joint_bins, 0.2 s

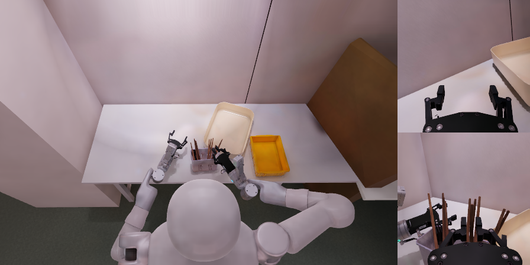R joints 81 64 -120 -125 60 -36 -36, 450 -89 218, 83 54 14, 56 -83 -8, 14. L joints -13 23 26 -94 -11 2 -1, 588 97 137, 90 -43 8, -39 -88 -26, 69. Camera -81 16 1206, 54 -2 -84, -4 -100 0

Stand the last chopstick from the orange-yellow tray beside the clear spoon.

135 140 129 125 137 131 142 96 128 128 128 128 128 128 128 255
